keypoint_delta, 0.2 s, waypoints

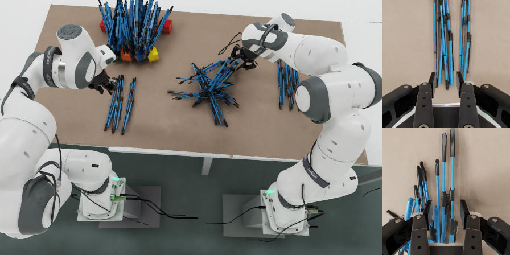R 217 1064 762, -44 90 7, 73 40 -55, 42. L -340 925 533, 0 100 1, 100 0 -8, 34. Camera 1097, 0 93 38, 100 0 0

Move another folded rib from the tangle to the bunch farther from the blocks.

R499500500498499503506502498 L501500501495501499504501498
